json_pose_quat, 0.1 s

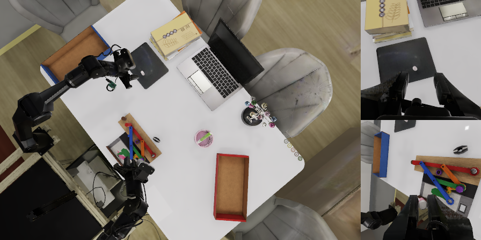R 312 -81 174, 18 67 -72, 17 -74 -65, 12. L 564 219 145, 51 -15 -85, -32 -95 -2, 40. Camera 533 -142 1063, 6 7 -100, 77 -64 0
{"right": {"position": [0.312, -0.081, 0.174], "rotation": [0.357, -0.926, -0.050, -0.115], "gripper": 0.012}, "left": {"position": [0.564, 0.219, 0.145], "rotation": [0.033, 0.948, -0.158, 0.273], "gripper": 0.040}}

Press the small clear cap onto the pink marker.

{"right": {"position": [0.321, -0.083, 0.171], "rotation": [0.392, -0.916, 0.052, -0.068], "gripper": 0.000}, "left": {"position": [0.572, 0.230, 0.084], "rotation": [0.016, 0.961, -0.066, 0.269]}}
